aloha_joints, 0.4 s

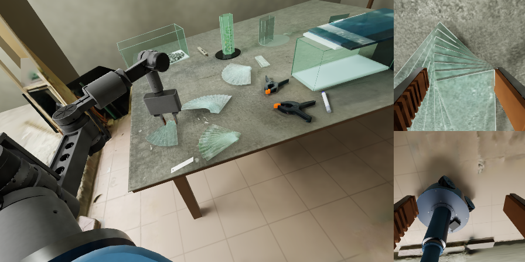R joints 67 10 -113 -57 -130 -93, 272 -486 269, -1 0 -100, -67 -74 0, 68. L joints -18 36 -52 -90 91 -36, 511 629 27, 0 0 -100, 61 -79 0, 48. Base. Head 42 48. Camera 177 37 545, 46 58 -68, 64 -74 -20
[-0.310, 0.636, -0.903, -1.567, 1.584, -0.627, 0.70, 1.169, 0.178, -1.969, -0.994, -2.270, -1.619, 1.00, 0.000, 0.000, 0.000, 0.733, 0.836]

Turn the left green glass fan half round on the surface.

[-0.311, 0.583, -0.930, -1.567, 1.585, -0.890, 0.04, 1.169, 0.178, -1.969, -0.994, -2.270, -1.619, 1.00, 0.000, 0.000, 0.000, 0.730, 0.838]
